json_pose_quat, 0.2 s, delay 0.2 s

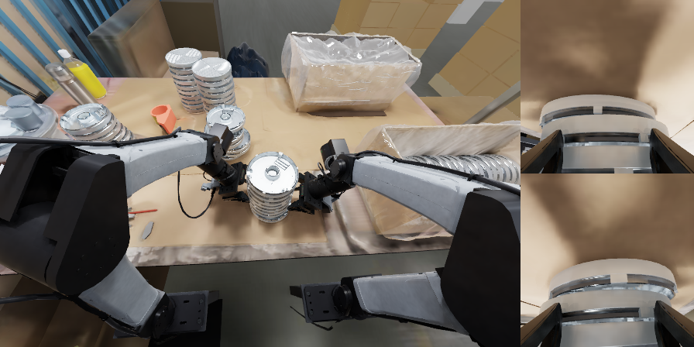R 273 -129 47, 10 56 -82, -98 22 3, 67. L 304 15 49, -11 -55 -83, 99 -17 -1, 65. Camera 52 2 548, 54 -5 -84, -6 -100 3
{"right": {"position": [0.273, -0.129, 0.047], "rotation": [0.222, -0.593, 0.748, 0.197], "gripper": 0.067}, "left": {"position": [0.304, 0.015, 0.049], "rotation": [0.184, 0.731, 0.617, -0.227], "gripper": 0.065}}

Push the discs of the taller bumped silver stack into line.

{"right": {"position": [0.273, -0.132, 0.046], "rotation": [0.222, -0.591, 0.751, 0.196], "gripper": 0.058}, "left": {"position": [0.304, 0.015, 0.050], "rotation": [0.184, 0.731, 0.616, -0.229], "gripper": 0.058}}
